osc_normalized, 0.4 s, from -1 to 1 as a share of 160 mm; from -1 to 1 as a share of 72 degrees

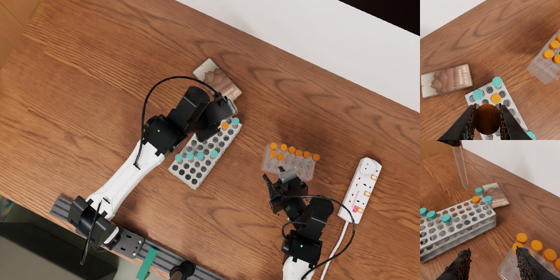R 353 -103 233, 55 74 -39, 80 -61 -1, 37. L 428 94 269, 55 -38 -74, -59 -80 -3, 20. Camera 159 -11 1470, 16 8 -98, 44 -90 0

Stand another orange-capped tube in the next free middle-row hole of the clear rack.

[-0.106, 0.061, 0.005, -0.002, 0.000, 0.043, 0.15, -0.302, -0.512, 0.002, 0.009, 0.017, -0.421, 0.66]
